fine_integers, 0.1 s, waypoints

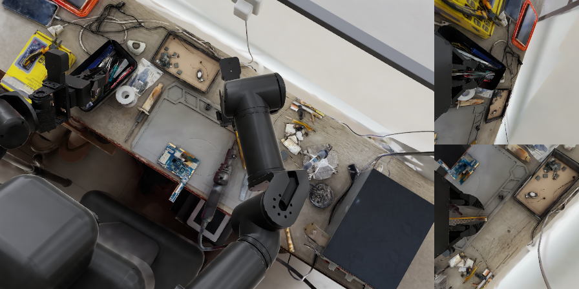R 462 -112 41, -2 6 -100, 65 -76 -5, 29. L 394 255 77, 72 -8 -69, 14 -96 25, 7. Camera 219 -201 1363, 12 7 -99, 50 -87 0
46220,-11192,4146,-28934,-10693,-72,2905,39354,25543,7661,27144,3423,11305,714

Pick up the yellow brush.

46509,-12144,3796,-29199,-11284,85,3030,39327,25770,6233,27240,3480,11312,0
